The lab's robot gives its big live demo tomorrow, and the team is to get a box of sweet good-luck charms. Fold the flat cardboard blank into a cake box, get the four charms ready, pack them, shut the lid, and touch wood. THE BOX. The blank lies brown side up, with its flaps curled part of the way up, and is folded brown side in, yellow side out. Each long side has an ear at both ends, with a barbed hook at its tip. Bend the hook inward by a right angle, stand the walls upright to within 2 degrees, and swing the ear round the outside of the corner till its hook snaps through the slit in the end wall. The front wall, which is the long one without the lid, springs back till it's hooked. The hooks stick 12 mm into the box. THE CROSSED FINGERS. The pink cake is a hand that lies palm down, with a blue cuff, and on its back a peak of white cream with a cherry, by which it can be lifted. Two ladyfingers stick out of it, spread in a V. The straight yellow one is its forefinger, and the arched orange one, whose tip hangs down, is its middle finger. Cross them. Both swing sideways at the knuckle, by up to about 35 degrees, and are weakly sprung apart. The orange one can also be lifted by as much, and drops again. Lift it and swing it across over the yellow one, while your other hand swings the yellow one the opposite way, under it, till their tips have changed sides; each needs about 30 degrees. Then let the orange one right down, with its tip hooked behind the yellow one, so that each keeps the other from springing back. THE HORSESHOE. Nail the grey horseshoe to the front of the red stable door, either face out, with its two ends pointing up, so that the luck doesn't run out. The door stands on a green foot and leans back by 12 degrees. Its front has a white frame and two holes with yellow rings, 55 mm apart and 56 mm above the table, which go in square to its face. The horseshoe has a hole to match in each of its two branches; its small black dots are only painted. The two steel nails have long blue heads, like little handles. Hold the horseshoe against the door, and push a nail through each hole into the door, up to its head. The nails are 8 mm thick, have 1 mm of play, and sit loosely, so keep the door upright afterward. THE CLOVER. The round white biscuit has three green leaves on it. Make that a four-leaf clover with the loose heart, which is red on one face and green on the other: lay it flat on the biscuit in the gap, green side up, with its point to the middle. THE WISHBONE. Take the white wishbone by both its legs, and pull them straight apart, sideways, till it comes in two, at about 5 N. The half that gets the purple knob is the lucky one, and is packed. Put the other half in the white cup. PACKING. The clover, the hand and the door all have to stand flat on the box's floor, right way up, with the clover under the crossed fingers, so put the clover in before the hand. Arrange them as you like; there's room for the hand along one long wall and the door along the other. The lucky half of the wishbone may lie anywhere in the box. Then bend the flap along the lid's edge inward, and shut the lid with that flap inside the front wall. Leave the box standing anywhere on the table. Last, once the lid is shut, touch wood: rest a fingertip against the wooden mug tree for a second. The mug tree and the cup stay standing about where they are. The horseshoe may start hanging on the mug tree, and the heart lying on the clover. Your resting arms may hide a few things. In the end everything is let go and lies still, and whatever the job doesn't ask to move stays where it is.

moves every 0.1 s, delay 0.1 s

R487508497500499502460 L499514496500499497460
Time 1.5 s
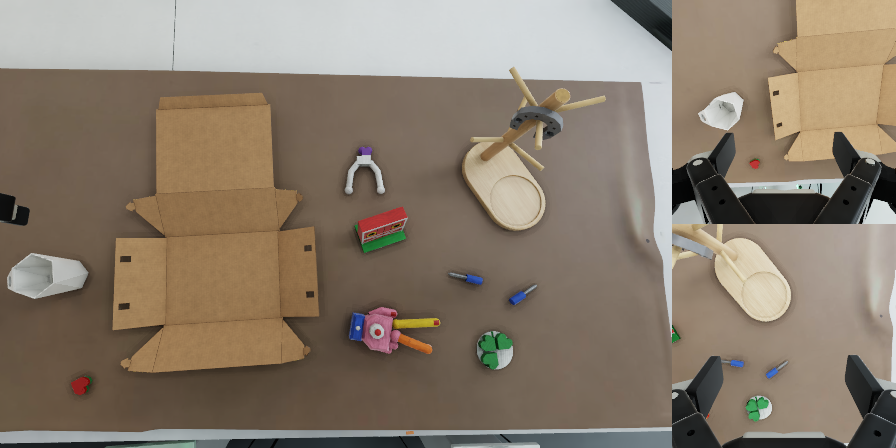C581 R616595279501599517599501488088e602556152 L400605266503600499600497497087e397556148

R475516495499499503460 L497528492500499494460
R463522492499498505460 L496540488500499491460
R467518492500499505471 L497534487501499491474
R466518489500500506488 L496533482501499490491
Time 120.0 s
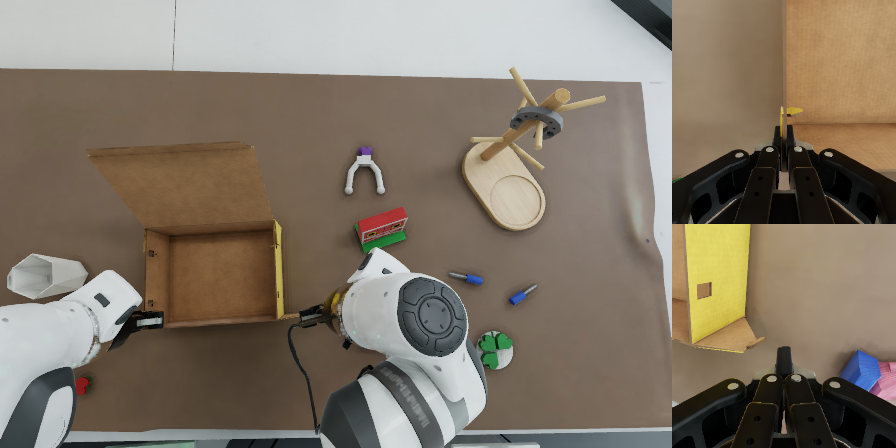C581 R497665233470595494593531520000e585557151 L416670229500600500600500505006e403556120

R498509498499506504500
R496510499500505504500
R495511499500505504500
R493512499500505504500
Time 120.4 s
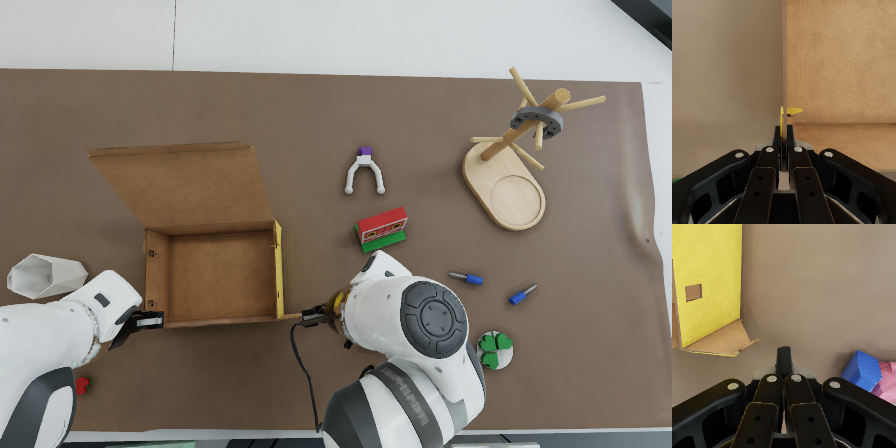C581 R497667233469595494593531518000e585557151 L416670229500600500600500505006e403556120

R493513499499505503500
R494510499499505503500
R495507500499504503500
R495505501500504503500
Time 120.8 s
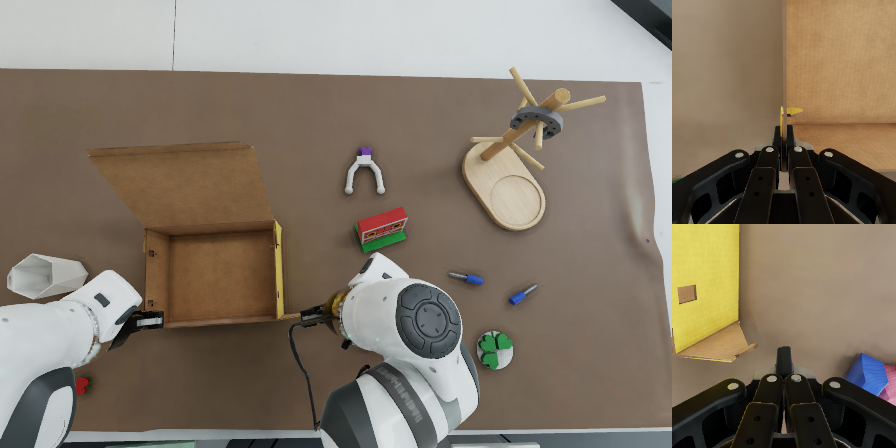C581 R496669232469595494593531517000e585557152 L416670229500600500600500505006e403556120

R496503501500504503500
R496503501500504503500
R496503500500504503500
R496503500500504503500
R496503500500504503500
R496503500500504503500
R496503500500504503500
R497503500500503503500
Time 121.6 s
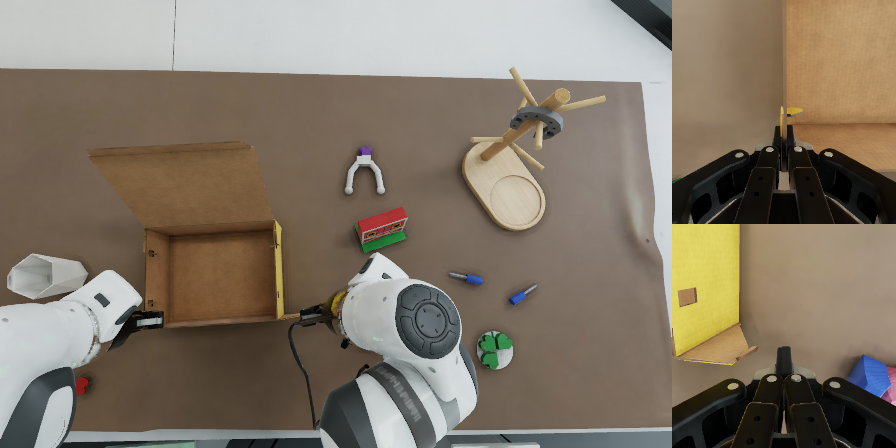C581 R496669232468595495593532515000e584557152 L416670229500600500600500505006e403556120

R498503499
hold
hold
hold
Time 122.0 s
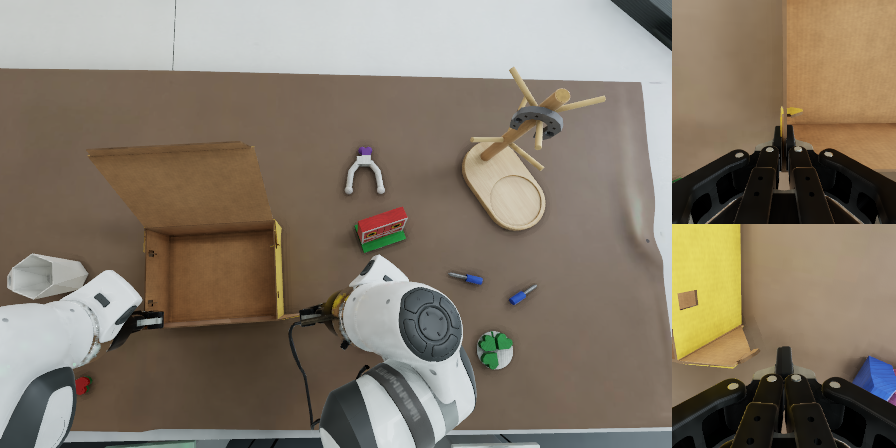C581 R495670232467594496593534513000e584557152 L416670229500600500600500505006e403556120

hold
R495500500
R491500500500498500500
R491500500
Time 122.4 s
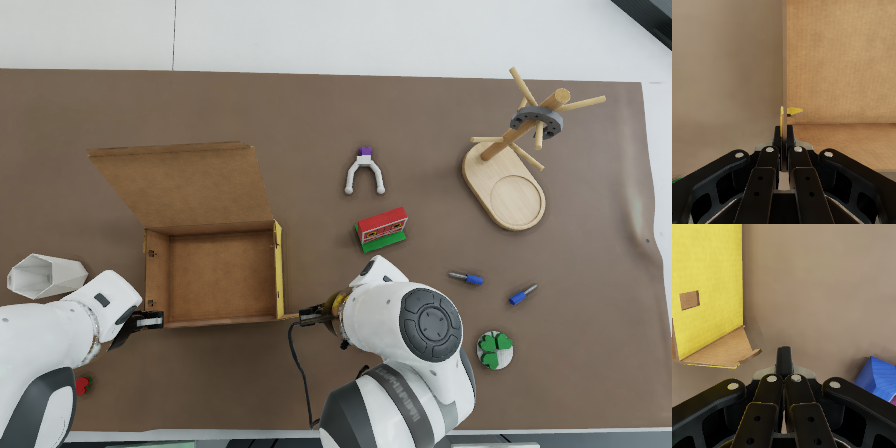C581 R495670232466594496593534513000e584557152 L416670229500600500600500505006e403556120

R489500500
R489499502
R488499503
R487499503
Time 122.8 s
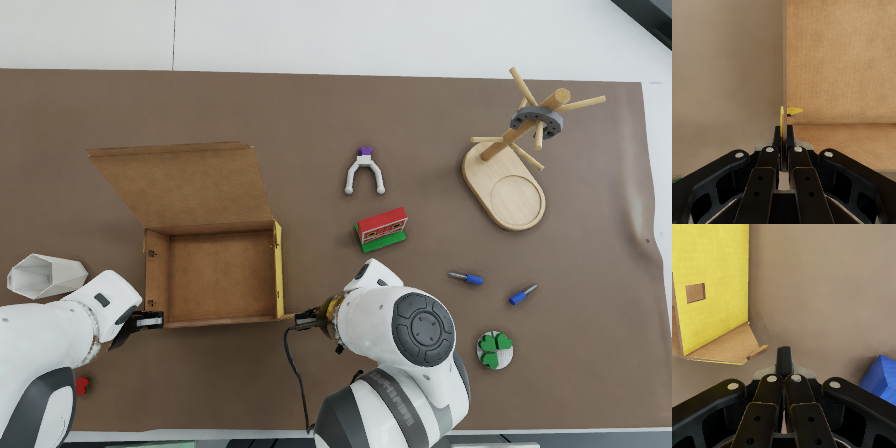C581 R493670230466594495593534515000e584557152 L416670229500600499600500505006e403556120

R486499503
R486499503
R488499504
R491498506
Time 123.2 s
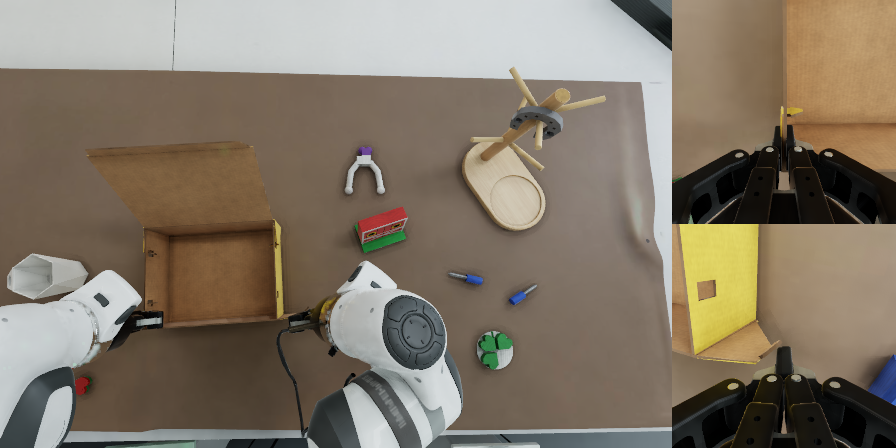C581 R490671230466594495593535514000e583558153 L415670229500600499600500505006e403556120

R494498507
R495498507
R495498507
R495498507
R495498507
R495498506
R495498506
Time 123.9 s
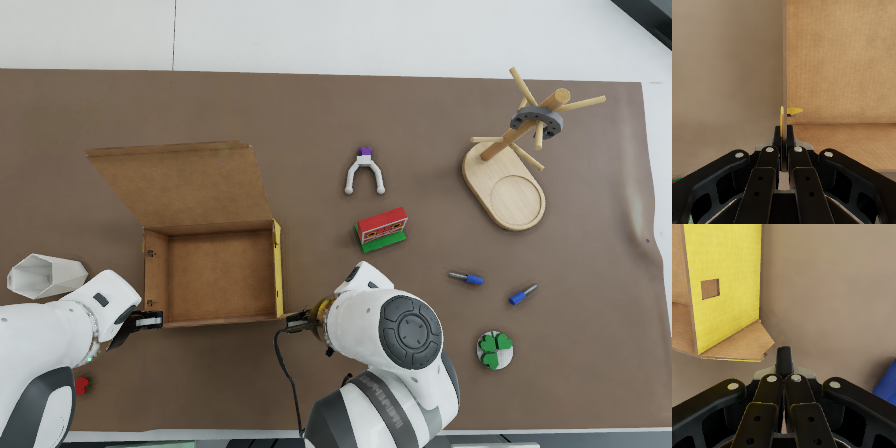C581 R489670230466594495593535514000e583558153 L415670229500600499600500506006e403556120

R496499506
R497499505
R498499504
R498499504
